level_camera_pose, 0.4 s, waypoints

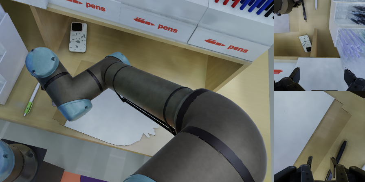R -149 808 333, 2 98 19, -98 6 -19, 37. L -276 443 437, 10 88 47, -98 0 21, 87. Camera 866, 14 91 38, 99 -15 0
R463702333502598519402506481037 L431611359510588547402500521087

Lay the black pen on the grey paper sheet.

R452705344502597524401500511036
